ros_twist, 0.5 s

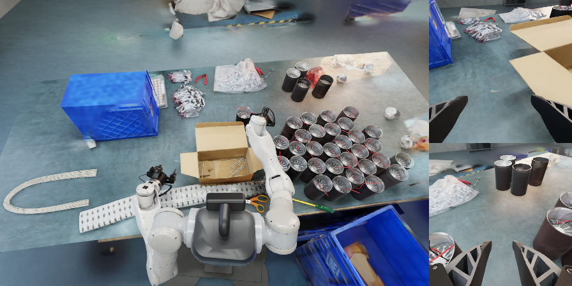R 675 -260 230, 73 -39 -56, -48 -87 -1, 29. L 358 296 168, 79 -22 -56, -28 -96 -2, 82. Camera -136 32 1288, 51 1 -86, 1 -100 0

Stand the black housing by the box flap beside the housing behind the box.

right_twist: {linear: {x: -0.252, y: -0.078, z: 0.008}, angular: {x: -0.12, y: -0.17, z: -0.11}}
right_gripper: {position: 0.030}
left_twist: {linear: {x: 0.000, y: 0.000, z: 0.000}, angular: {x: 0.00, y: 0.00, z: 0.00}}
left_gripper: {position: 0.082}
